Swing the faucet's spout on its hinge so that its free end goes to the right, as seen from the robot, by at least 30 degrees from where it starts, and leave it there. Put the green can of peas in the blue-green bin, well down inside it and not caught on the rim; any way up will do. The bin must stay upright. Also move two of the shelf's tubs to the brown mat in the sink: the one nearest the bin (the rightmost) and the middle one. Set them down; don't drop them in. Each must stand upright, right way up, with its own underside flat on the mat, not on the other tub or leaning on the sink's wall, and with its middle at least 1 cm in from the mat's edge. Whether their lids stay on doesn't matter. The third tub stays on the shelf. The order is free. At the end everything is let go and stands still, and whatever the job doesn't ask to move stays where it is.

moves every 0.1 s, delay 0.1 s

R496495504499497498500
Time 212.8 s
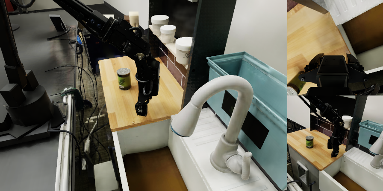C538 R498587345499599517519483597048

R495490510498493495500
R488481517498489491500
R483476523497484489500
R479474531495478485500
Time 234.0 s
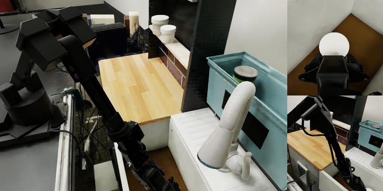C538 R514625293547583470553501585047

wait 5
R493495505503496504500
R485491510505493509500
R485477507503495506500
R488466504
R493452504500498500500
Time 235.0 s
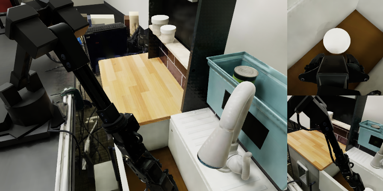C538 R510618297544587477546500589047

R497441504
R497439515497496494500
R495442526494493490500
R493452542497490494500
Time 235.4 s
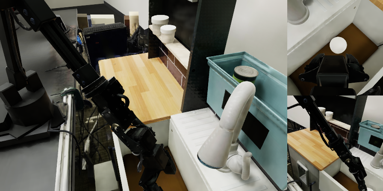C538 R508596302549584477542500591047

R494457550498487497500
R492461553500486499500
R492462554500484500500
R492465555500483500500
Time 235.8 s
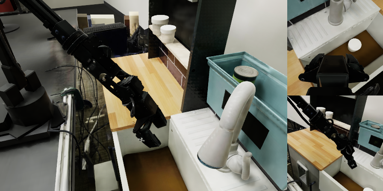C538 R505580322555583486524501597047

R493468558500481499500
R493472560500480499500
R493475561500479499500
R493476562500479500500
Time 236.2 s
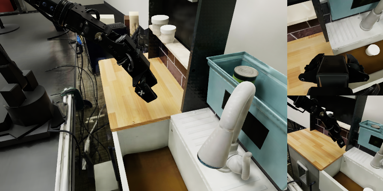C538 R503571343557582499500501600047

R493476561500479500500
R495475560500480499500
R495477559500481500500
R505483548500486500500
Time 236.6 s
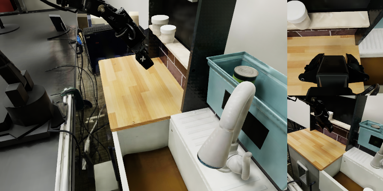C538 R501563366554583515472501596047

R515489537500491500500
R516498521499496501500
R513502511
R507502504
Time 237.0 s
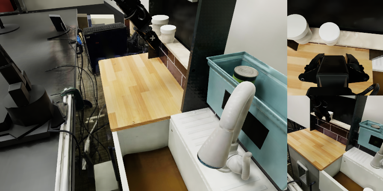C538 R506557380553582522461501592047

R502502500
R499502499
hold
hold
hold
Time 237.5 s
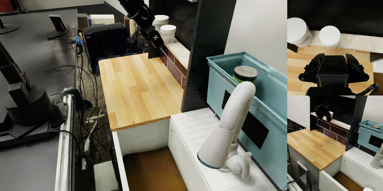C538 R507558380553582522461500592047

hold
hold
hold
hold
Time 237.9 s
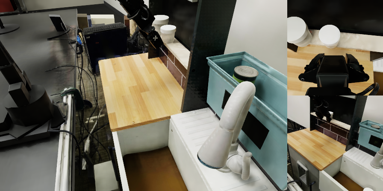C538 R507558380552582522461500592047

R504500505500499500500
R508499511
R511501511500499500500
R511501509
R511501506
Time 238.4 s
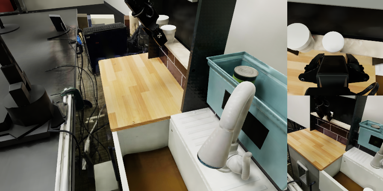C538 R510557384552582523460500592047

R510501505
R506501503500499501460
R502501500500499501460
R500500500500500500463
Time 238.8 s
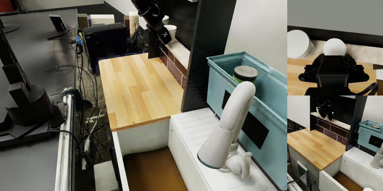C538 R514558385552582522459501591037

R500501499500500500463
R500500499500500500463
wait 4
R496493498
R491486496
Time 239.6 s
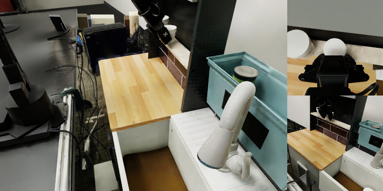C538 R513558385552583522459501591037

R477489488
R464492482
R467503465501507499490
R478508452501512498490
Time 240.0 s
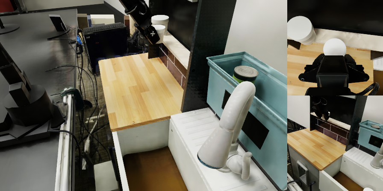C538 R503556380550584521459501591037

R494515444500516498490
R506518439500520498490
R510520439500521498490
R510522438500521499490
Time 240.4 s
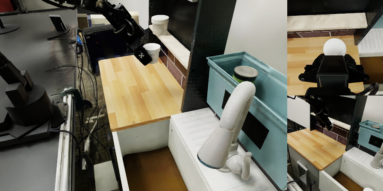C538 R501563358556582509483500599037

R509524438500521500490
R508526437500521501490
R508529439500520501490
R507532441500519501490
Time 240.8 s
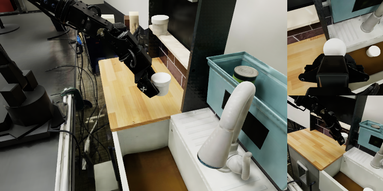C538 R505571338557582496507500600036

R507540449500515501490
R507547456500512500490
R505554466500509501490
R505557473500508501490
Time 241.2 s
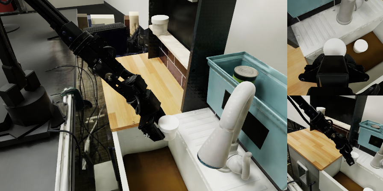C538 R508588320555583485525501597036

R503554483501509501490
R501551488501511501490
R500546492500510500490
R500544496499508500490
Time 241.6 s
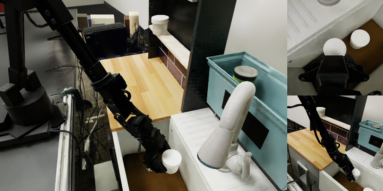C538 R510609314552583479536500593036

R499535498500506500490
R500526499500504500490
R502517499499503500490
R502513500
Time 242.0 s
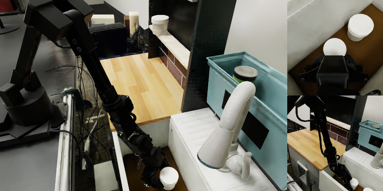C538 R509623312548584474546501589036

R502506501
R502502500
R502500500
R502500500
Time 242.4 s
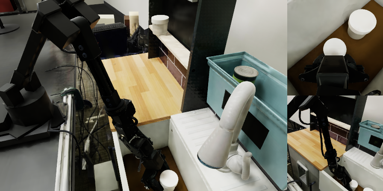C538 R509625312548583474546501589036

hold
hold
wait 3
R501499500500501499514
R500499501500500499512
